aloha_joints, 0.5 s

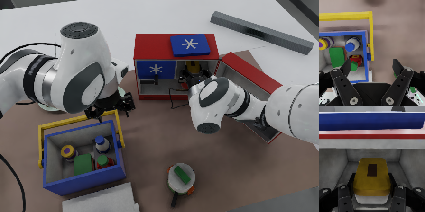R joints 23 10 -8 -122 -131 142 146, 706 -279 195, 95 -20 -22, -21 -98 -1, 57. L joints -20 8 -19 -96 2 104 -36, 501 72 246, 0 -1 -100, 0 -100 1, 85. Camera 135 9 834, 54 -13 -83, -23 -97 0
[-0.344, 0.131, -0.337, -1.684, 0.030, 1.820, -0.626, 0.97, 0.396, 0.171, -0.141, -2.138, -2.283, 2.487, 2.552, 0.65]

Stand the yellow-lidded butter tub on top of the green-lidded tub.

[-0.344, 0.131, -0.337, -1.684, 0.030, 1.820, -0.626, 0.96, 0.424, -0.002, -0.091, -2.331, -2.211, 2.413, 2.503, 0.19]
